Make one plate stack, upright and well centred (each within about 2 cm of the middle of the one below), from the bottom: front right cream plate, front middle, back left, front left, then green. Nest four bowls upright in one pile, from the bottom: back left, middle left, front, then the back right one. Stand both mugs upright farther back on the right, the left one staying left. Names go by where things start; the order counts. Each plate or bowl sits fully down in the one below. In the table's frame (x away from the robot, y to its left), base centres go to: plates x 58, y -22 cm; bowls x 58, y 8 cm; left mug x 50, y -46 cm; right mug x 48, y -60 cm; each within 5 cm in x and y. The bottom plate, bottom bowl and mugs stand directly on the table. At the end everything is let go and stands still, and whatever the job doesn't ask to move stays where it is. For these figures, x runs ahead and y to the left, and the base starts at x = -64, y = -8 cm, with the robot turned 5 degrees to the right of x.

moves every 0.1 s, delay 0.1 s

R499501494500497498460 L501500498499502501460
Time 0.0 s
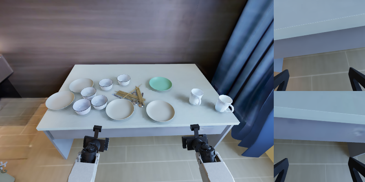C541 R586685363506561579599487503089e581654210 L446689361494564577599515496089e451654211 E500540

R498503487500495496460 L502498497499504502460
R498504470500488491460 L502498495497509505460
R498509456500483487474 L502498492495514508475
R498512440500478482490 L501497491493520512491
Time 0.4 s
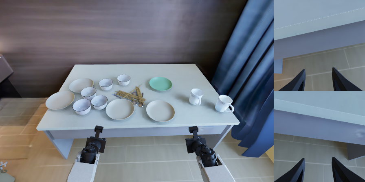C541 R582684355500560580596478517032e589652203 L449690359500567574597519484032e444653211 E500540

R499513432500475480500 L498495492492524515500
R497511433499475480500e569467449 L499495492491527517500e424476517
R496508448499480485500e554471463 L498494496494520513500e445481515
R496508448500479485500e553468467 L497492497493522515500e441475521
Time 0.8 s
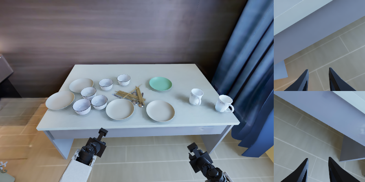C541 R581687335492560579581458540030e609644187 L451690355508574567585529457031e426648213 E500540

R498507460500484489500 L495493499496514511500
R499508458499484488500 L496492499495517512500e458478521
R497506468500488490500 L497494500496512508500
R494504460500484489500 L502494498494517509500
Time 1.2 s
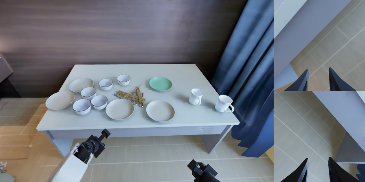C541 R579689321485561577563446556030e623634178 L453690353513581558569535436031e411641219 E500540

R497506467499487491500 L496492502498510507500
R496508457499484488500 L498493499496516511500
R498506468500487491500 L496492503498511508500
R495505459500484489500 L503494498495517509500
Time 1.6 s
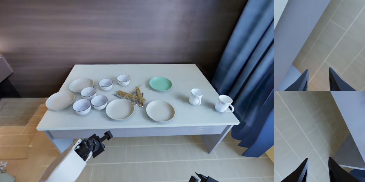C541 R577690307479564574543438566030e634624174 L454690351514586549552536423031e402634225 E500540

R497505467499488491500 L495490505498510507500
R495507454499482487500 L498492500495516509500
R493508442500476483500 L497490502495521512500e483479527
R491508430500471480500 L503493496492527515500e483476532
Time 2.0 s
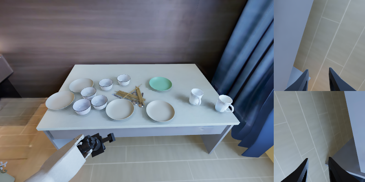C541 R575692293475567570518432571030e645613173 L456690347514591538527534410031e395627233 E500540

R493511423499470479500e546446516 L499489502494525515500
R494510430499473480500e539454521 L499488503494522513500
R496507438500475481500e533461523 L499490503495519512500
R499504457500482486500e523472520 L498491505497513508500
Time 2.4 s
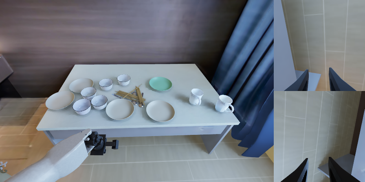C541 R570696268470574560475433570030e657599177 L457688346507596526491526404031e391620243 E500540

R501502476500489492500 L499493504499508505500
R502500494501496497500 L498496503500504502500
L498499500
hold
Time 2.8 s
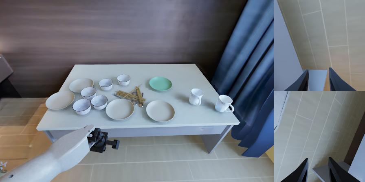C541 R570696261470576558465435567030e662594181 L457686348505597525483526405031e390618247 E500540

R502501499
hold
hold
R500494499e500493501 L499493500e500492501
R500487500e500486501 L500486500e500486501
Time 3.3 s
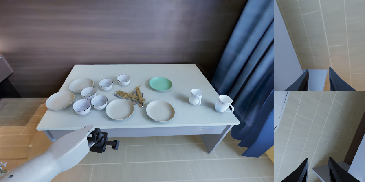C541 R570696261470576558465435567030e662592181 L456687347505597524483525405031e390617247 E500540

R500482499e500480500 L500481500e501480500
R500478499e499476500 L500476502e503476500
R500477500e499475500 L501474502e502476500
R499478500e499476500 L500476502e503477500
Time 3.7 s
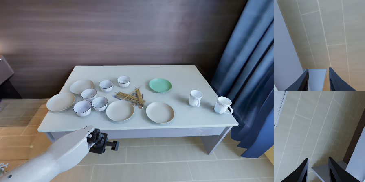C540 R570694262469575558464434567030e663592182 L456686346505597524483524405031e390616246 E500540

R501478499e498475500 L500476501e503475500
R500476500e499475500 L500475502e502475500
R500478500e498476500 L500477502e503476500
R500478498e498474500 L501476500e504474500
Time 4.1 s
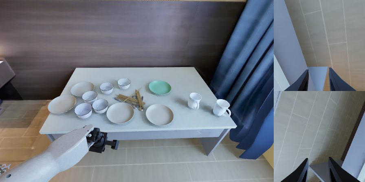C540 R568695256470576558465435567030e660593176 L453686342505597524483525405031e387617242 E500540

R500477500e499475500 L501476500e503474500
R500475503e499476500 L501476500e502476500
R500478501e499477500 L501477502e503477500
R500478499e499475500 L502477501e503476500
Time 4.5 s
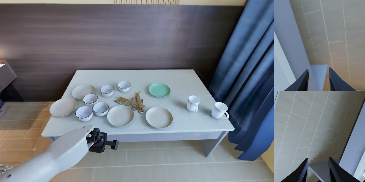C540 R567693263470576558465435567030e658591181 L453684348505597524482525405031e386615249 E500540

R500477499e499475500 L501475501e502475500
R499478500e499476500 L500476501e503476500
R500478499e498475500 L502476501e503475500
R500477500e499475500 L502476500e503475500
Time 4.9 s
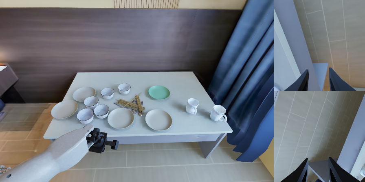C541 R567692257470576557465435568030e658589177 L452682343505597524482525405031e386613244 E500540

R500478501e499476500 L501477502e503476500
R499478498e498474500 L500476501e504474499
R500476500e499474500 L501475501e503475500
R500476503e499476500 L501477500e502477500
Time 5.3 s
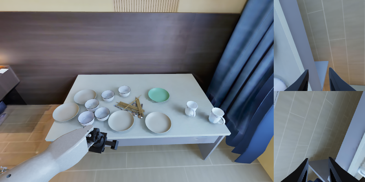C540 R563695264470576557464435568030e655593184 L448686349504597524483524404031e382617250 E500540

R500485501e499485500 L501485501e503485500
R500493498e499490500 L502491500e503491500
R500497499e499495500 L501495501e502495500
Re499497500 L501498501e502497500
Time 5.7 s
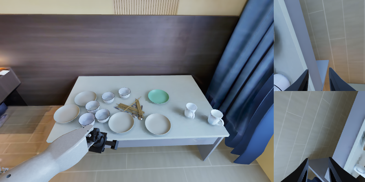C540 R571695262470576558465435567030e662593181 L456686347505597524482525405031e389617248 E500540

Re499497500 L501498501e502498500
L500498501
hold
hold
hold
hold
hold
L501498500
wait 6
B505500500
B510500501
B515500501
B518500501
B520500501
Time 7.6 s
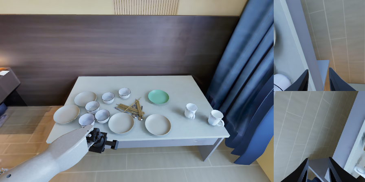C540 R569696263470576558465435567030e661594183 L454687349505597524483525405031e388618250 E500540

B520500501
B520501501
B520501502
B520501502
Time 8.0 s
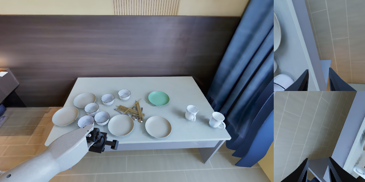C541 R569696263470576558464435567030e661594183 L453687348504597524483525405031e388618248 E500540

B520501502
B520501502
B521501501
B521501501
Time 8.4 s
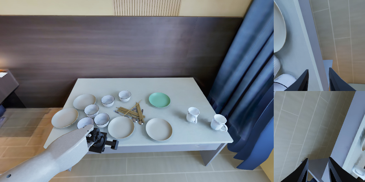C541 R569696260470576558465435567030e661594179 L455687346505597524482525405031e388618247 E500540

B521501501
B520501502
B520501502
B520501502
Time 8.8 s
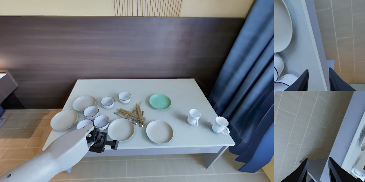C540 R566695263470576558465435567030e658593182 L452686349505597524482525405031e385617249 E500540

B520501502
B521501502
B520501502
B520501501
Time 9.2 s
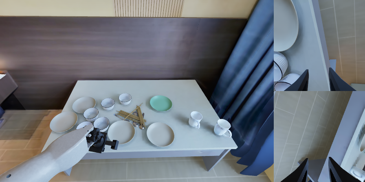C540 R565694263470576558465435567030e657591183 L450685348504597524483525405031e384616248 E500540

B520501501
B520501501
B521501502
B521501502
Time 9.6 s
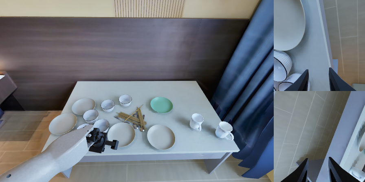C540 R567694263470576558465435567030e659592183 L452685349504597524483525405031e386616249 E500540

B521501502
B521501502
B520502502
B520502501
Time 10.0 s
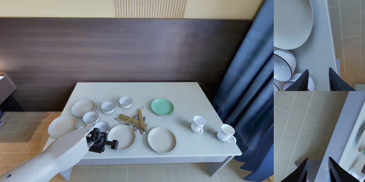C540 R567695264470576558465435567030e659593183 L453686349505597524483525405031e386617250 E500540

B520501501
B520501501
B520501502
B520501502
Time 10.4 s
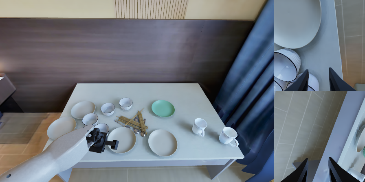C541 R569696262470576558465435567030e661593182 L454686348504597524483525405031e388617248 E500540

B521501502
B521501502
B521501502
B521501502
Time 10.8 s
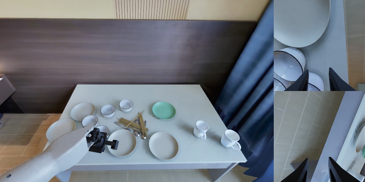C540 R567697261470576558464435567030e659595180 L452688345504597524483525405031e386619246 E500540

B520501501
B520501501
B520501502
B520501502
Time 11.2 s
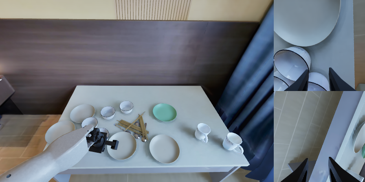C541 R568697263470576558465435567030e660594182 L453687349505597524482525405031e387618250 E500540

B520501502
B521501502
B521501502
B521502501
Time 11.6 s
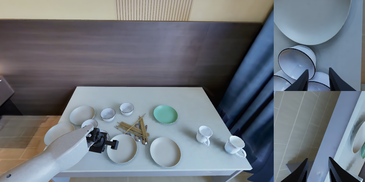C540 R569698263469576558464435567030e661595183 L453688347504597524484525404031e388619247 E500540

B520502501
B520502502
B520501502
B520501502
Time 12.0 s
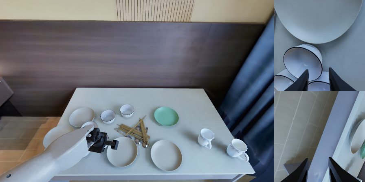C540 R567696261470576558465435567030e658594180 L453687348505597524482525405031e386618248 E500540

B521501502
B521501501
B521501501
B520501501
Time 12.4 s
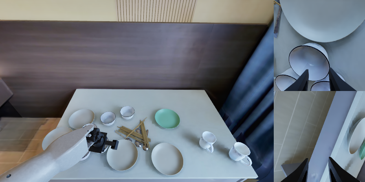C540 R571696260470576558465435567030e663593180 L455686345504597524483525405031e390617245 E500540

B520501502
B520501502
B520501502
B520501502
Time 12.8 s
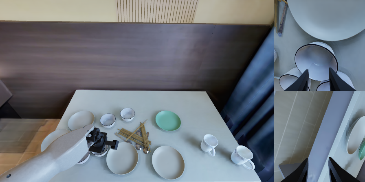C540 R571694262469576557464435567030e664592182 L455685345504597524484525404031e391616245 E500540

B520501502
B521501502
B521501501
B521501501
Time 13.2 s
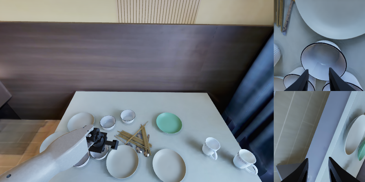C540 R567696263470576558465435567030e659593183 L452686348504597524483525405031e386617249 E500540

B521501502
B520501502
B520501502
B520501502
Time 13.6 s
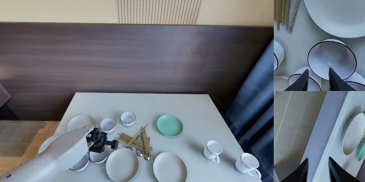C540 R570697262469576557464435567030e662594182 L454688346504597524484525404031e389619246 E500540

B520501501
B520501501
B521501502
B521501502
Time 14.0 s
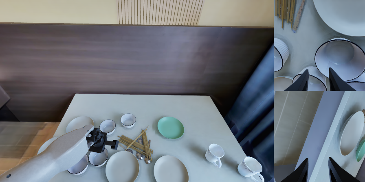C541 R566701263470576558465435567030e658598183 L451691348504597524483525405031e385622248 E500540

B521501502
B520501502
B520501502
B520501501
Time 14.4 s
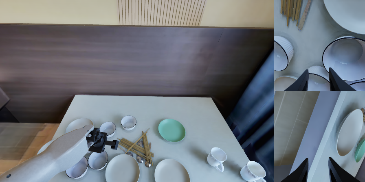C541 R569695260470576558465435567030e661593179 L454686345505597524483525405031e388617246 E500540

B520501501
B520502501
B521502502
B521501502
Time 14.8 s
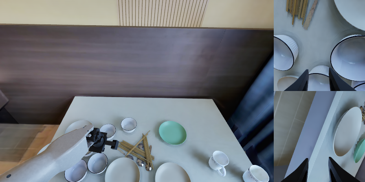C540 R566696262470576558465435567030e658594182 L451687347504597524483525405031e386618248 E500540

B521501502
B521501502
B520501502
B520501501
